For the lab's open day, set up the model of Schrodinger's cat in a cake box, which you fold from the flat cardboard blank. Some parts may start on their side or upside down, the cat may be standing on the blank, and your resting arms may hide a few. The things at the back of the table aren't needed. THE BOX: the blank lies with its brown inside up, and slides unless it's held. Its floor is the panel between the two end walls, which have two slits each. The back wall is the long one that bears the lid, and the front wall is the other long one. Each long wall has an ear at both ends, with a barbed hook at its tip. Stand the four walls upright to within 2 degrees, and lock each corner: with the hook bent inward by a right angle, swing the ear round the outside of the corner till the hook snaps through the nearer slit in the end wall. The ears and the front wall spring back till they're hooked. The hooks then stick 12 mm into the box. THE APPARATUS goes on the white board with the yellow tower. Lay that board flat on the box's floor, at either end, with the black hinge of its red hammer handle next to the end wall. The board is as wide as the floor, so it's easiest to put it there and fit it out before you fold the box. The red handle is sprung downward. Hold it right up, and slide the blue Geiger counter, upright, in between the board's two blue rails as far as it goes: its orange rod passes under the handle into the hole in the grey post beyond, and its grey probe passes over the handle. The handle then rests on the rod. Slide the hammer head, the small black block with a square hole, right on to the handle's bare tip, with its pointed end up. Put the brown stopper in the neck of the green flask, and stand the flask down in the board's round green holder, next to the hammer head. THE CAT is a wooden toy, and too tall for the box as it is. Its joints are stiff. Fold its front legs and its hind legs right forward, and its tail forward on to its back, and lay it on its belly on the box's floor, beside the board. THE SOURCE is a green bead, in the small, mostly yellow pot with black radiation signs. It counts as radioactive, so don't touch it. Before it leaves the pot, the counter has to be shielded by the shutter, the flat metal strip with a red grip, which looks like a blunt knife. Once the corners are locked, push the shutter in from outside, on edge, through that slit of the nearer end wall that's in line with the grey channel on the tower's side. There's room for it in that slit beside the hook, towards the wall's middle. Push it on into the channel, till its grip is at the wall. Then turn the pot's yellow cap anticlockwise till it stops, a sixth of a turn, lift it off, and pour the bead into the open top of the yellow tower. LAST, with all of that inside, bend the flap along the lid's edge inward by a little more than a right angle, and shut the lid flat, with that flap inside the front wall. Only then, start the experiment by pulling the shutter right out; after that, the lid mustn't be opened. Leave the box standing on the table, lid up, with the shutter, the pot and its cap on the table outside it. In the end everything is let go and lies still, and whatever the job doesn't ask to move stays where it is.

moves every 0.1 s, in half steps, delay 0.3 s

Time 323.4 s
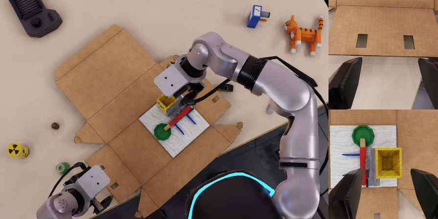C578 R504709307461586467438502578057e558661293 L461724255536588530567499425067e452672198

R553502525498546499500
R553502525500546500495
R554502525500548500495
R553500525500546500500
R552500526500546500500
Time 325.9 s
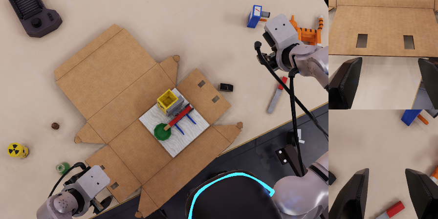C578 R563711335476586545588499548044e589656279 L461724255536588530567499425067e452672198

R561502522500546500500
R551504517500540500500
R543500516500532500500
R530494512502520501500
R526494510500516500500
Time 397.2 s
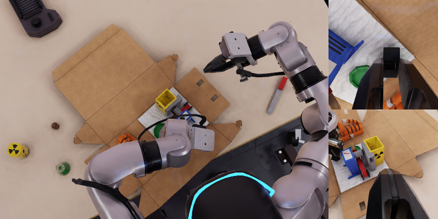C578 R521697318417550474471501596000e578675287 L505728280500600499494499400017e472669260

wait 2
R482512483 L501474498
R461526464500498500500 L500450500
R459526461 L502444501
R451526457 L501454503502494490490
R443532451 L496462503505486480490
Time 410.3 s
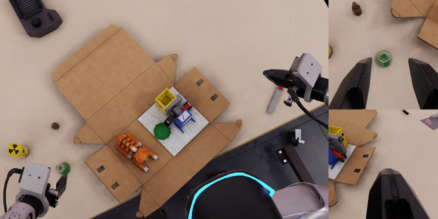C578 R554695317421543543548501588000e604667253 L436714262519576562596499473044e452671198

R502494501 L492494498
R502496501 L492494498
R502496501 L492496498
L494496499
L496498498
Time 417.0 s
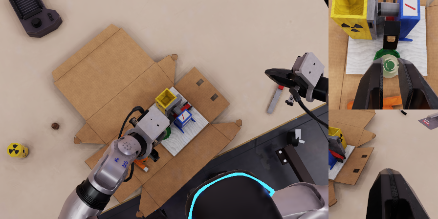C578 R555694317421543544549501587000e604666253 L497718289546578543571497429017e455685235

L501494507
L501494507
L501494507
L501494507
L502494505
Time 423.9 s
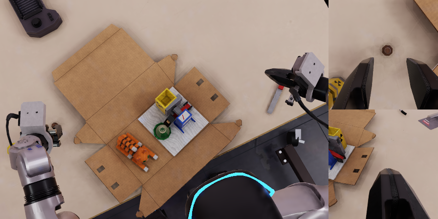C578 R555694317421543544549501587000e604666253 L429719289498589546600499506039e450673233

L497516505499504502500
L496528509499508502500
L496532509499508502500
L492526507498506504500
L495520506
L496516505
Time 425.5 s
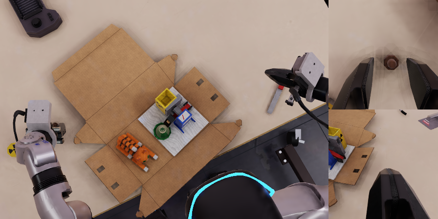C578 R555694317421543544549501587000e604666253 L428729293499589546600500502032e453677238

L498500499499500502486
L498500499500500500486
hold
hold
hold
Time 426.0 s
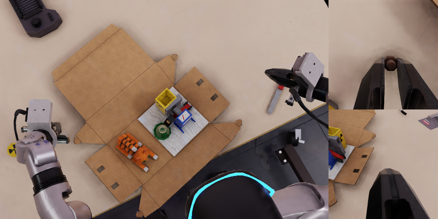C578 R555694317421543544549501587000e604666253 L428728293500589546600500500015e453677238

hold
R477500493507490508514 L500470500
R455498488513480515508 L500440500
R458502487512482512500 L504444502
R455506483509480513500 L517454501502502490490
R445506481512476517505 L526454501506502483490
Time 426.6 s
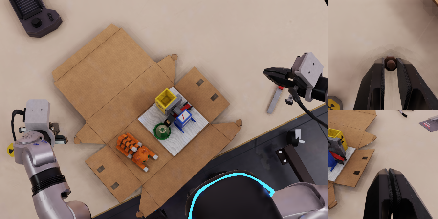C578 R553693317419539543547500589006e604667254 L427725293499589546600501501015e453676238

R433502478517470521511 L539456503511502472490
R434510476515470520509 L553466505515504463490
R433512473515468520509 L558474507518504457490
R433514473516468518506 L559474506518504457490
R433514473516468518509 L560472508519504458490
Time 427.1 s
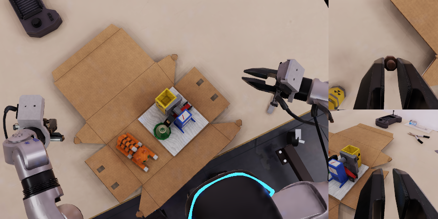C578 R540691314407522531530493595015e601674258 L431715293508587549600491500015e451671236

R433512473517468517506 L558470507519504458490
R433510473517468517509 L560468508520504457490
R434510471517468517507 L558468507520504457490
R432508471518466517507 L558466507520504457490
R431508472518466517500 L558464509522504457490
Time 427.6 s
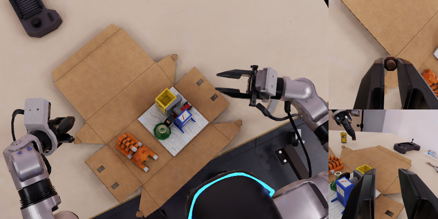C578 R525691310401502510510483598028e594687265 L443711294534574558593462495016e450673232

R431506472518466517500 L559464510523504456490
R433508473518468517500 L559464510523504456490
R433506473520468518500 L558462509520504457490
R433506473522468519500 L558460507522504457490
R434504471522466519500 L557462507520504457490
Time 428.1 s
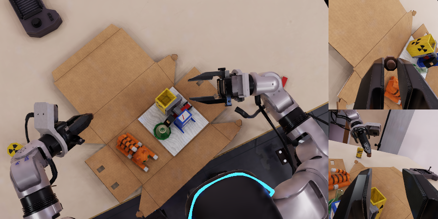C578 R510692305402486486490470595036e579696273 L455706295554552566577437486016e450677229

R434506471522466519500 L555460506522504457490
R457506480515478511500 L552458507522504457490
R484504492507492503500 L553460505522504457490
R499500493 L553460505522504457490
R495492491504494500500 L551460504522502457490
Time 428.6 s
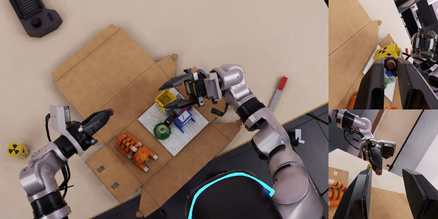C578 R496692300412474461476454585036e558698279 L468701296568525569554419476016e453684227

R493490490504494500500 L532468502515500472490
R493490492504494500500 L526470501514502474490
R494492493 L526472501514502474490
R497496496 L531474499514502471490e527534504
Re507492508 L519478498511502481490e520524500
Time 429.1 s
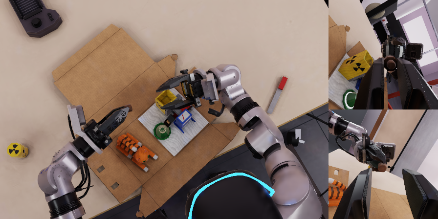C578 R495693300412475459474453584036e554698280 L478696297572498569531412465016e457693226

Re507490510 L514482498509502486490
L512488497506502487490
L517484497508502484490
L517482497508500484490
L516482499508500484490
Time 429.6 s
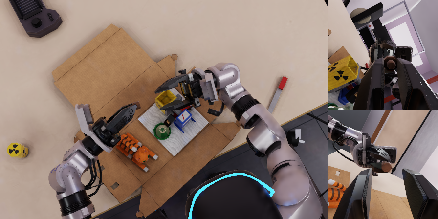C578 R495692299413475457473452583036e555696281 L483693298572483568518411459016e461697227

L516484499508502484490
L512486497506502487490
L507490494504502491490
L504492495503502493490
L503492495503500495490
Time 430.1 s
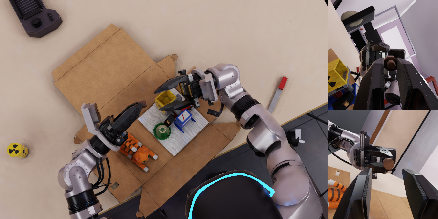C578 R494692299413475458473452584036e555696281 L486691299570475567510411455016e463699227

L503494495503500495490
L503494495
L501492498
L501496498
hold
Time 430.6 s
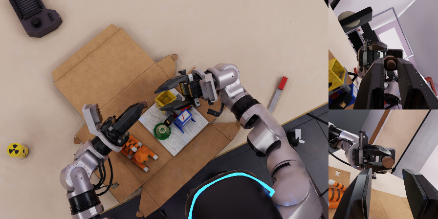C578 R494692299413475458473452583036e555696281 L487691298570473566508411455016e464700227

hold
hold
hold
R486496498
R475494497
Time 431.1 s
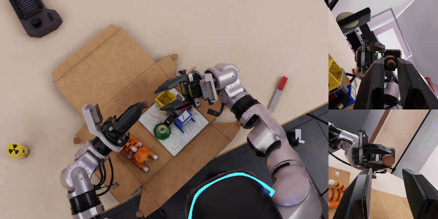C578 R494692299413475458473452583036e555696281 L487690298569471566507412454016e464700227

R470494493499498497500
R471498486
R475498486
R478498485
R484498488
R484498488498496499493
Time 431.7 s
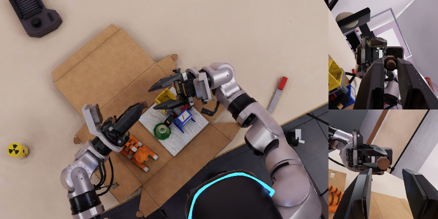C578 R491691299412476459474452584036e553695282 L487690298569471566507412454016e464700227

R482496487498496499493
R479496484
R484498486
R490500489
R493500490500498500470
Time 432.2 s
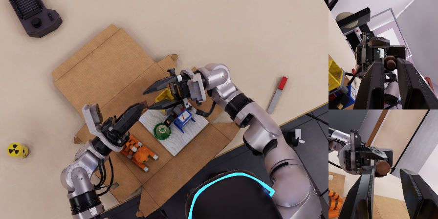C578 R488690299412476459473453584030e553695282 L487690298569471566507412454016e464700227

R493500490500498500470
R495498496499500502484
R495498496499498502485 L503502499
R495498496499498502485 L503502499
R496498498499500502485
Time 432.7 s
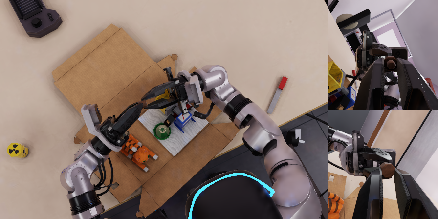C578 R487690297413477458472452583015e552695282 L486689298568470567507412453016e464700227

hold
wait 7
L504500500500502500518
L504500500500502500518
L502500501500500500513
R504502500 L491496505
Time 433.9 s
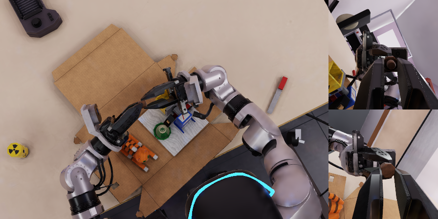C578 R486690297413476458472453584015e552695282 L486690298569471566507412453017e464700227

R504502500 L492496503
R504504502 L495498502
R503506504 L496500503
R503504504 L487506490
L478510481
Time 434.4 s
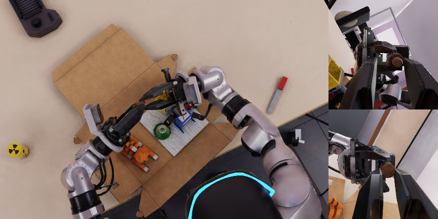C578 R486689296413475457473452584015e552696282 L487690298570471566506412454032e464700227

L475512477
L484508486
L488508488
L486508487
L484510486
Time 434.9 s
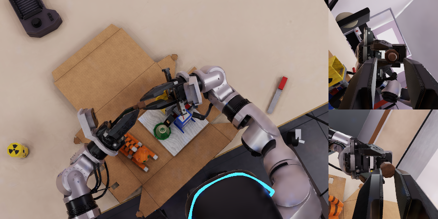C578 R486690297413476457472452583015e552696282 L484691295569470566507412453032e463700225

L486510487
L486510487
L486510487
L489508490
L494506495
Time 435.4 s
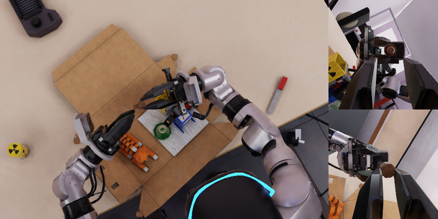C578 R486690297413475457473453584015e552696282 L481692293569470566507412453032e462699223

L496506498
L496506498
L496506498
L499504497
hold
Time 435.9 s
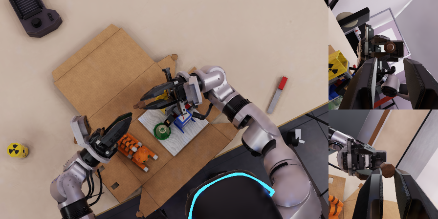C578 R486690297413475457473453584015e552696282 L480692292569470566506412453032e461699222

hold
hold
hold
R504506497503502484490 L490502489501498516500
R505512494504504469490 L481504480503496532500
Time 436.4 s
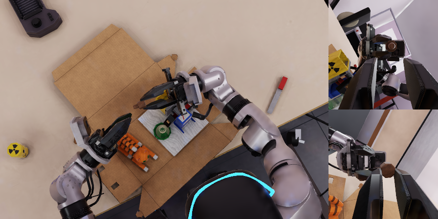C578 R486690297413476457473453584015e553695282 L480693291569471566507412454032e461698222

R505518485506502459490 L474506475504494544491
R500516480504502458490 L474504475506494545491
R503516484504504458490 L474504475506494545490
R505516485504504458490 L472502474507494545494
R504516486504504458490 L472502474507494545492
R505514489506506459490 L470502475507494545495
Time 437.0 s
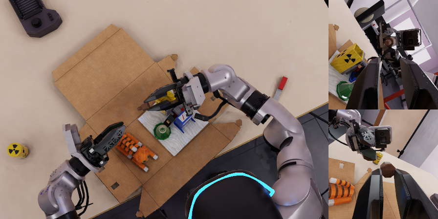C578 R488693296408500460464457583015e564692284 L475695286573489568530417454023e457694216

R506514492506506459490 L470502475507494545493
R508516493506508459490 L469500477507492545495
R509516495506508459490 L469500477507492545500
R511514494504508458490 L467500476507492547500
R511514496503508460490 L464500477507492547492
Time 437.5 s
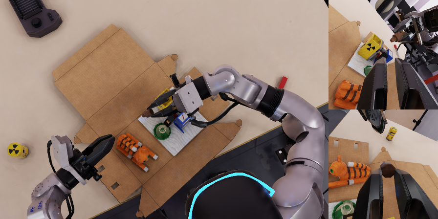C578 R490697293412532464454467583015e570684287 L470696280570512570558433454010e455688208

R512514497503510460490 L464500477508492548492
R512516497504510458490 L462500478508492548500
R514516498504510458490 L463498476508492550500
R514516498504510458490 L460496477508492550500
R511516494502508457490 L460496477508492550500
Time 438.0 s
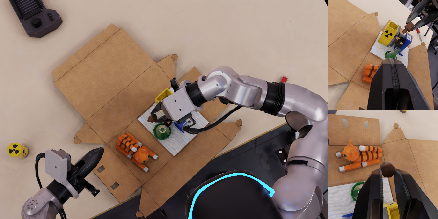C578 R492700291426560470449478583015e569675290 L464698274560532573578457455000e455683200

R511516492502508457490 L459496479508492550500
R513516495502510457490 L460498477508492550500
R509512500502508472490 L469496486508494535500
R507512499501508474490 L480494495507496519500
R507512499504508469490 L487494500503496508500
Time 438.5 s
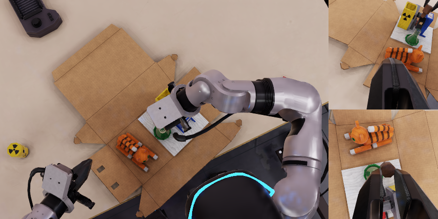C578 R495703290448582477448491585015e561667293 L458699267544548576589487457000e457680193

R503512499503506475490 L489498499
R502516505501506487490 L489498499
R497516505 L488500497
R493514506 L490500498
R491512505501502503490 L494500499
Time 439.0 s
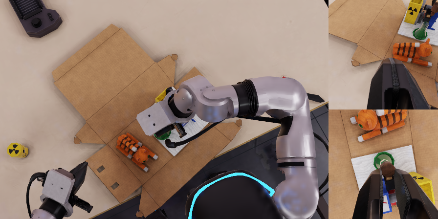C578 R498707288467592480449500586015e554663294 L456698266538550578590498457000e458679190

R489510504
R489504504
R490498507
R490496507
R490496507
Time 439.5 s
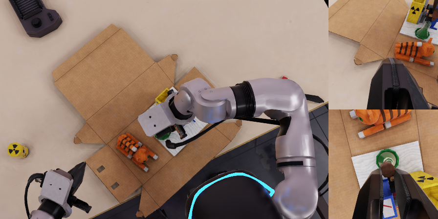C578 R499711288469593479450502587015e554665294 L455698266536550578591498459000e458679190

R490494507
R490494507
R492494503
R493494501
R496496500
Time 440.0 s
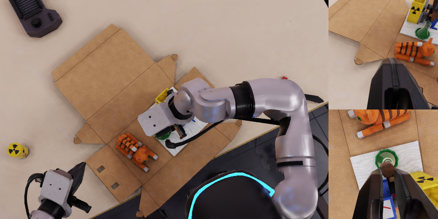C578 R498711288468593480450502587015e554666294 L455698266536550578591498459000e458679190

hold
hold
hold
hold
R498506499504500495490
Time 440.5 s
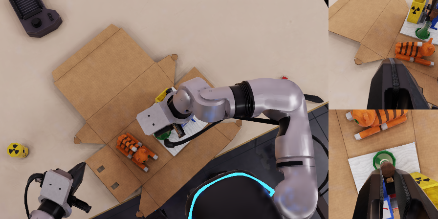C578 R497711289467592480451501587015e553666294 L455698266536550578591498459000e458679190

R496514498505500494490
R501514503505502494490
R505514504503502495490
R505514503
R504516502
R502518501
R502518501
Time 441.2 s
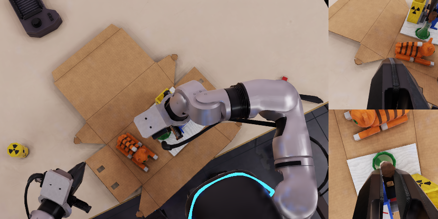C578 R497712288469593482450500587015e551666293 L455698266536550578591498459000e458679190

R504518502
R505518503
R508518502
R510518502
R511518501
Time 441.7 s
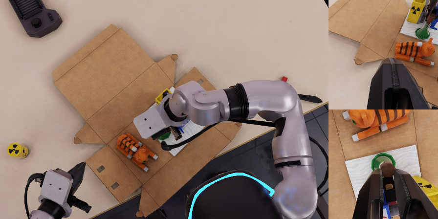C578 R496713288468593482449499586015e551667293 L455698266536550578591498459000e458679190

R511518501
R511518501
R511518501500504496490
R511518501500504496490
R510520502500504496490
R513520501499504493490
R513520501499504493490
R513512501499504493490
R515506500499502493490
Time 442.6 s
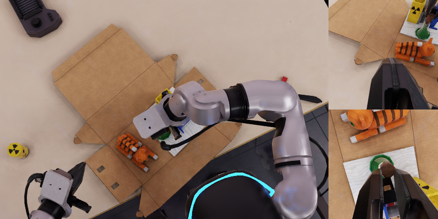C578 R495713288467593483450498586015e551667293 L455698266536550578591499459000e458679190

R515500500499502493490
R513494500
R510494502
R508496502
R508500502
R508500502
R506500501
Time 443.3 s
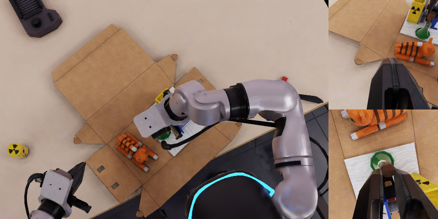C578 R496712289469594483450499587015e551666293 L455698266536550578591499459000e458679190

R506500501
R504500502
hold
hold
hold
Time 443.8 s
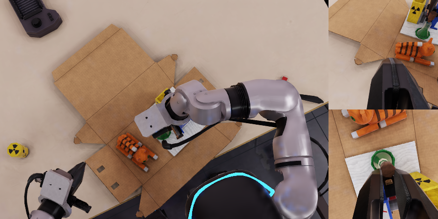C578 R497712289470594483451500587015e552666293 L455698266536550578591499459000e458679190

R503502499
hold
R502504496
R502504496
R501504498
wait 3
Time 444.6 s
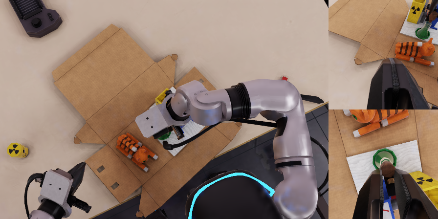C578 R498713289470594483451500587015e552666293 L455698266536550578591499459000e458679190

hold
R496502498
R496504498
R496504498
R497506496
R497506496
R497510496
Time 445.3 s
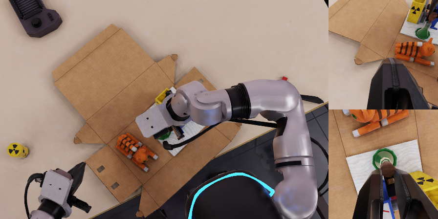C578 R498713289470594483451500587015e552666293 L455698266536550578591499459000e458679190

R496512498
R496514498
R498514499
R498510499
R496506498
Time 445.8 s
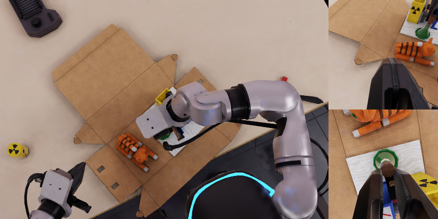C578 R498715288470594482451501587015e552667293 L455698266536550578591499459000e458679190

R496504498
R499504497
R499504497
R499504497
hold
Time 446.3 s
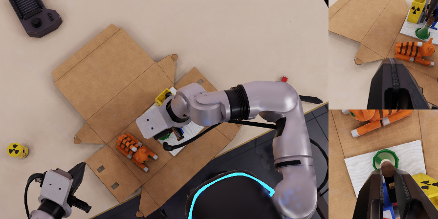C578 R498716288470594483451500587015e552668293 L455698266536550578591499459000e458679190

hold
R499502497500500500514
R501502498500500500512
R500502500500500500509
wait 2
R499496502
